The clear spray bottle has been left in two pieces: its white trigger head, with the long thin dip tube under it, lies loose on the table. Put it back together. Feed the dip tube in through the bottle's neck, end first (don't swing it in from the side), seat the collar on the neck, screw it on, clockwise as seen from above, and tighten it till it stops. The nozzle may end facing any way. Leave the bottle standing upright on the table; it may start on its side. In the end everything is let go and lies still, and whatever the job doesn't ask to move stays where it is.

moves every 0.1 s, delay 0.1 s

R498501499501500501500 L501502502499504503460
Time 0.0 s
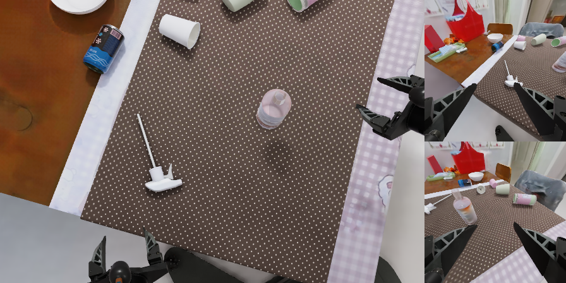C579 R584727318441558555569502572082e661710215 L454726243476558578596505526083e527721148

R496502498 L502504504498507506460
R493504497502501501500 L503508505496511508475
R491503496503502502500 L504510506495514510494
R490504494503501503500 L502511505495514511500e488497494
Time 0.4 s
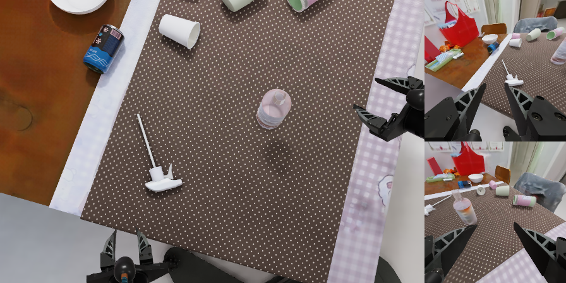C579 R582727317440556558570501572082e661711213 L455726245480558579598516513044e523720146

R491504495503501503500e502500492 L503512505495514511500e488497496
R491505495502501502500e503499493 L503510507496514511500
R491505495503501502500 L502510507496514511500
R491504495503501503500 L502510506495514511500
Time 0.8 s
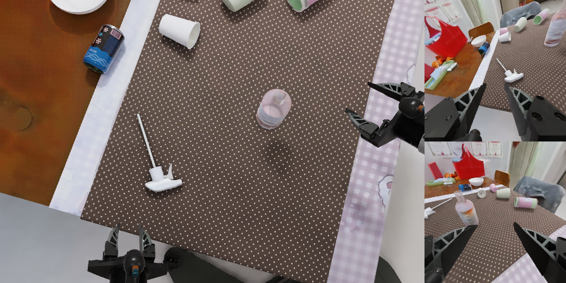C579 R578728316439551561571501570082e660712209 L456730248486560579594533491044e518718144

R491506494502501502500 L502510506495514511500
R491504495503502502500 L502509506495514511500
R490504495503501503500 L502510506495514511500
R490505495502501503500 L502509506495514511500
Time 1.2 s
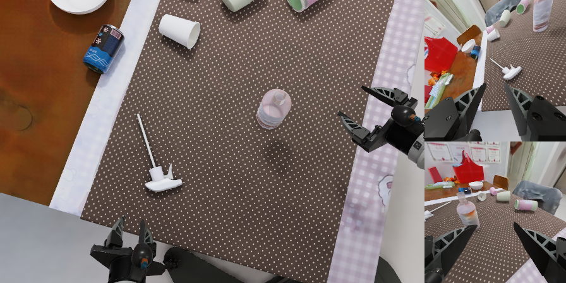C579 R575730314439545565573500569082e657713205 L458733251492563578583548470044e511716142

R492506496502502502500 L501510506495514511500
R491505495503501502500 L501509506496514512500
R491505495503501502500e498501494 L501509506496514512500
R491506495502501502500 L501509507496514511500
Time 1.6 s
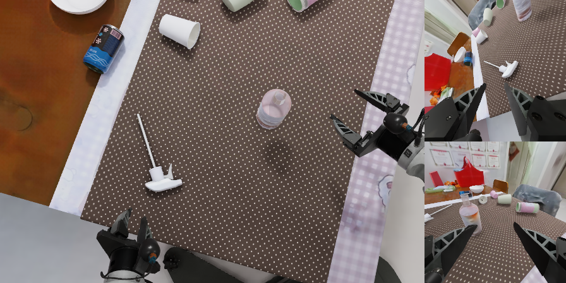C579 R571731313439540568574499567082e655714202 L459736254498566575564558450044e504713142

R491506495502501502500 L500508507495514511500
R491506495503502502500 L500508507495513512500
R491506495502501503500 L501508507496514512500
R491506494502501503500 L502508507496514511500
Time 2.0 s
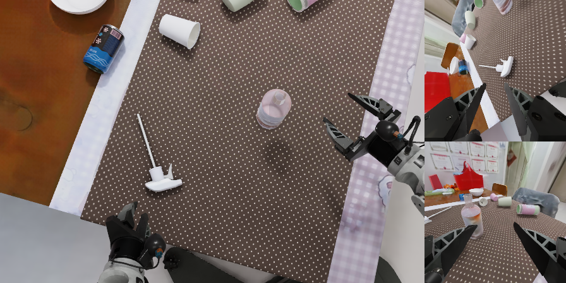C579 R567732311439535571575499566082e653715199 L460739257501571571541564435044e498709143

R492505496503502502500 L500508506496513511500
R490506495502501502500 L500507507496514512500
R491506495502501502500 L500508507496514512500
R491506495503501502500 L500507507496514512500
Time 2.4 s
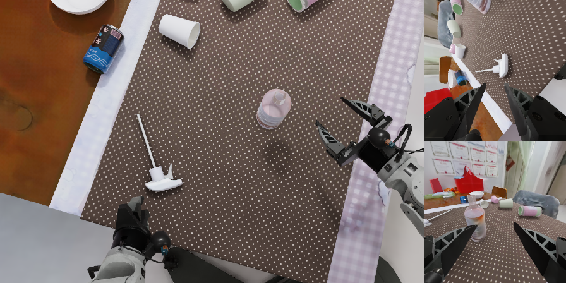C579 R564734310439529574577499564082e651716197 L461743259503575566515565425044e493706146

R491506495502501503500 L501508507496513511500
R491506495502501503500 L501507507496513511500
R491505496503502502500 L501507507496514512500
R491506495502502502500 L500507508496514512500
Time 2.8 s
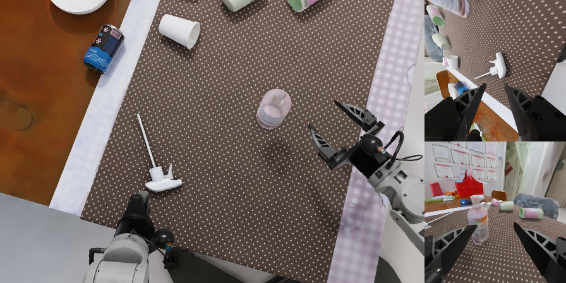C579 R561735308439523576578499563082e648717194 L463746262503579561487561421044e490704150

R491505495502501502500 L500507507496514511500
R491505495503501502500 L500507507496514511500
R491505496503501503500 L500507508496513512500
R490506496502501503500 L501507508496514512500
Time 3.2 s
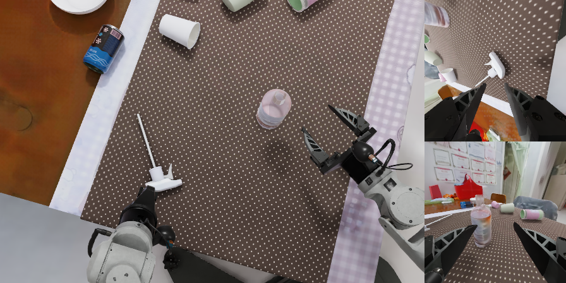C579 R557737306440518578579499561082e646717193 L463749265501583555460551424044e487701154

R491505496503502502500 L502507508496514511500
R491504495503501502500 L502507508496513511500
R491505495502501502500 L502507508497514511500e489488509
R491505497503502502500 L502507508497514511500e487485508
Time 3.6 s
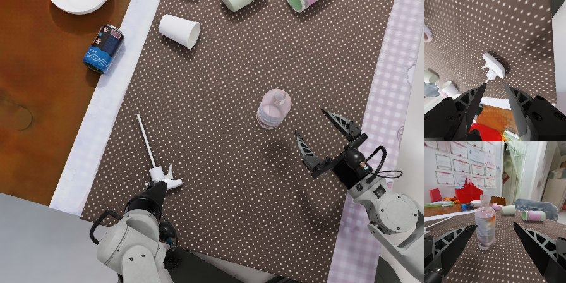C579 R554738305441513580580499559082e643718191 L465752268498586551437539432044e485699158

R490504496503501503500 L498507505495514513500
R490505496502501503500 L500506507495514512500
R491504496502501502500 L501507508496514511500
R494503497 L501504505498508506500e490486506
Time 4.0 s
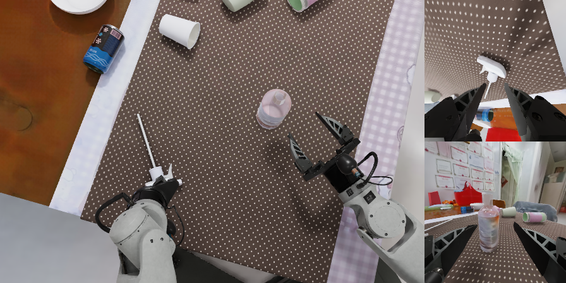C579 R550740303443507582582500558082e639719191 L465755271493588546419522446044e482695162

R495503498502501501500 L501504503498507506500e488483505
R494502498502501502500 L496503503497509509500
R493503496501501502500 L498504504497508508500
R495502498 L499504504498507506500
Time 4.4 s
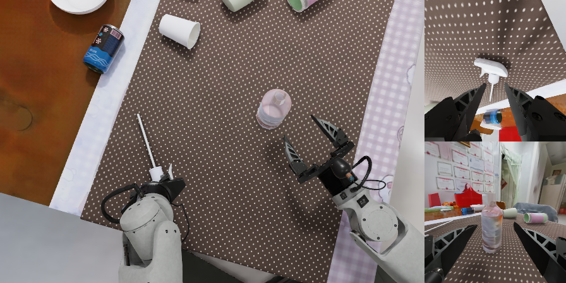C579 R548741302443504582582500557082e637719191 L466757273489589545411511456044e478690165

R494503497502500501500 L501504504498508506500e492486508
R494502498502501502500 L500504504498508507500e491483509
R495503498 L496502503498506506500
R496501498 L496500502499502503500
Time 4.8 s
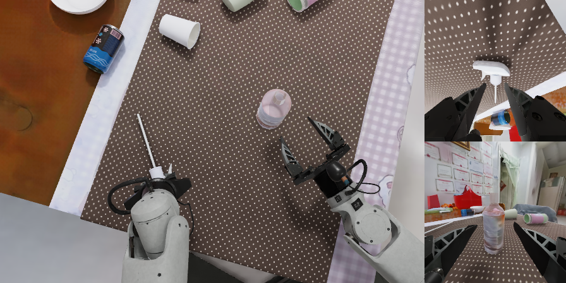C579 R546741302444501583583500556082e635720191 L467758274487589544406502467044e477687168

R499500500 L498500500
L498501500
hold
hold
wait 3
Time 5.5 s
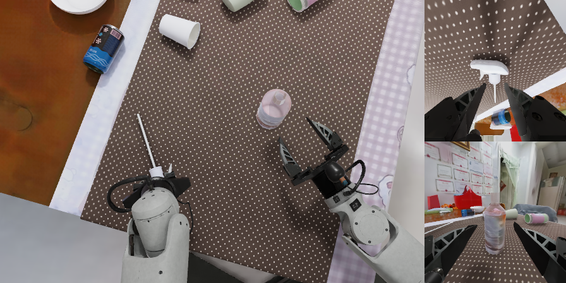C579 R546742302444501583583501556082e634720191 L466758275486589543405500468044e476686169

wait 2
R492500511 L499508503
R485500522 L498515505
R489498516 L499511504
R491499514 L498509504e498494507
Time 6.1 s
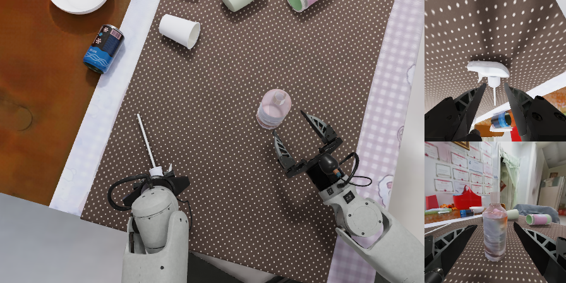C579 R542741306445500583583501555082e631721195 L466762276486589543405500468044e477687170

R490502516 L498510505e498493509
R489499517 L496509504
R492500514 L498507504
R494501511 L499506503
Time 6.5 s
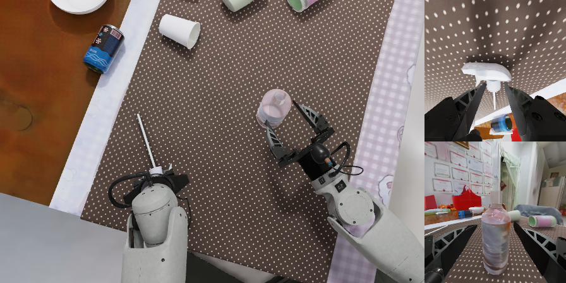C579 R538741312444500583583501556082e627722200 L465766277486589543405500468044e477686173

R496501509 L499505503
R497500507 L499504502
R498500506 L499503502e498494505
R498501506 L499503502e498494505
